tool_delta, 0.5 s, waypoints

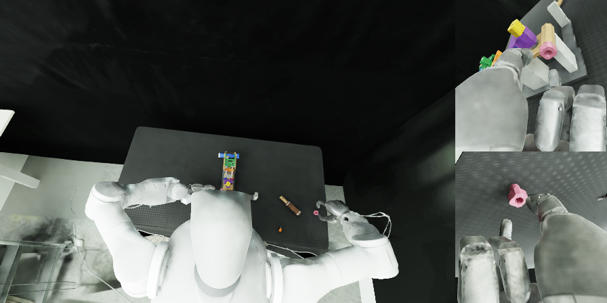R 518 1192 214, -26 97 2, -8 0 -100, 34, tips -44 -75 198, -40 -115 196, -21 -77 97, -3 -80 91, 17 -87 79. L -51 1135 311, 100 3 -6, -3 100 -4, 33, tips -46 80 195, -43 119 195, -20 80 100, 0 82 92, 19 85 84. Camera 1242, 2 90 43, 100 -2 0

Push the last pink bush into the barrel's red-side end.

R504506527499500500502t500499500i500501500m500500500 L500500500500500500502t500500500i500499500r500500500l500500500
